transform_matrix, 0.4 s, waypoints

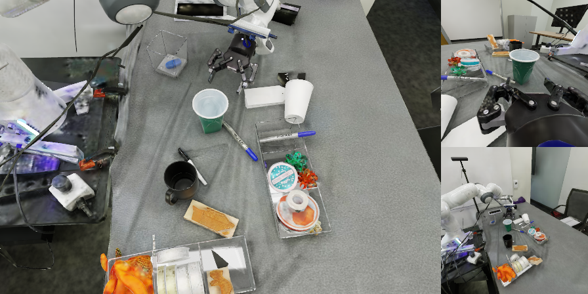R 519 56 85, -48 -81 -33, -86 51 1, 88. Camera 464 -479 752, 4 45 -89, 100 -8 1
matrix: -0.165 -0.862 -0.480 0.519 -0.290 0.507 -0.812 0.056 0.943 0.005 -0.333 0.085; gripper: 0.088

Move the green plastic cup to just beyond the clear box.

matrix: -0.168 -0.864 -0.475 0.521 -0.293 0.504 -0.813 0.056 0.941 0.002 -0.338 0.082
